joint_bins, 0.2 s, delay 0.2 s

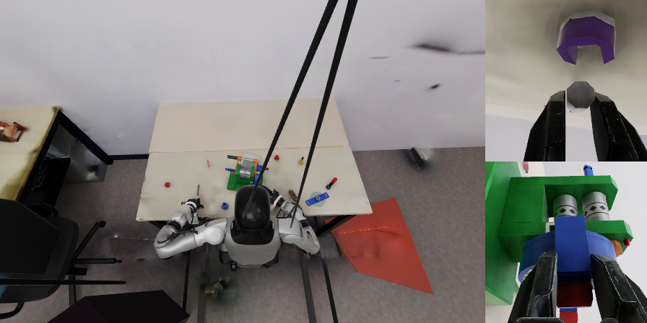R joints 5 -36 14 -15 -65 -33 -13, 245 -50 95, 63 77 0, 0 0 100, 22. L joints 52 79 22 -28 91 -15 -8, 198 281 38, 66 -8 -75, -4 99 -14, 16. Camera -179 24 1119, 49 2 -87, 1 -100 -1

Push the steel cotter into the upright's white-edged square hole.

128 128 128 128 128 128 128 0 121 127 118 115 121 130 124 0
